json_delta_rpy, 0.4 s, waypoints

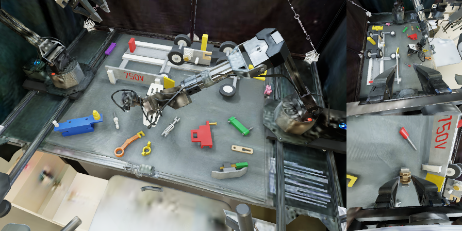R -64 52 29, 51 27 -81, 84 1 54, 33. L 2 210 359, 0 -71 -70, -100 1 0, 46. Camera -563 -161 708, 57 15 -81, 25 -97 -1

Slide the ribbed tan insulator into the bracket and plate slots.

{"right": {"position": {"x": 3.2, "y": 6.5, "z": 10.9}, "rotation": {"roll": 1.5, "pitch": 0.2, "yaw": -0.4}, "grip": 0.33}, "left": {"position": {"x": -0.9, "y": -2.9, "z": -4.7}, "rotation": {"roll": 0.8, "pitch": 0.3, "yaw": -0.2}, "grip": 0.76}}
